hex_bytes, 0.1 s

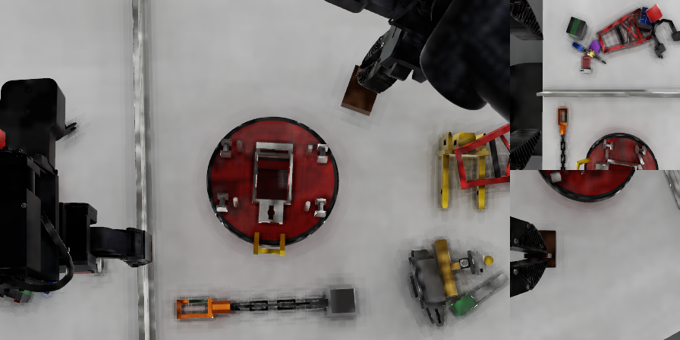R 149 971 384, -24 97 9, 35 0 94, 6. L -176 841 126, 5 100 1, 100 -5 4, 99. Camera 1071, 0 97 25, 100 0 0

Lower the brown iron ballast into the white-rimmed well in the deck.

8477937498147ED7E4FFF800800800800800800003
